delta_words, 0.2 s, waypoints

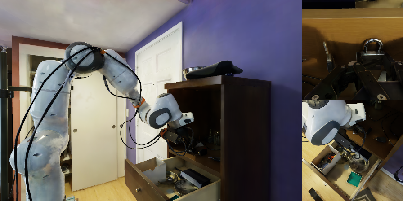R 216 270 799, 46 84 27, -50 0 87, 37. Camera 511, 0 1 100, 100 0 0

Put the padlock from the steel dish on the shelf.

R up 6 away 2 tipaway 0 open 16
